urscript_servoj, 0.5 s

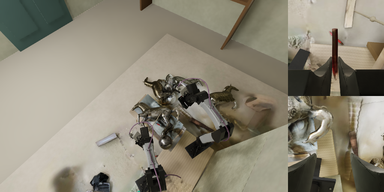R joints -7 81 83 -66 -5 -19, 297 -261 206, 43 3 -90, 22 -97 7, 60. L joints -20 77 44 -44 -12 -45, 218 162 42, 27 12 -95, 44 -90 1, 10. Camera 17 285 1257, 42 -25 -87, -51 -86 0
servoj([-0.1157, 1.4215, 1.4521, -1.1566, -0.0876, -0.3307]) # right
rq_move(80) # right
servoj([-0.3511, 1.3472, 0.7699, -0.7730, -0.2071, -0.7829]) # left
rq_move(226) # left

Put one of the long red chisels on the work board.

rq_move(78) # right
servoj([-0.5421, 1.5279, 1.2035, -1.0000, -0.2483, -1.0901]) # left
rq_move(255) # left
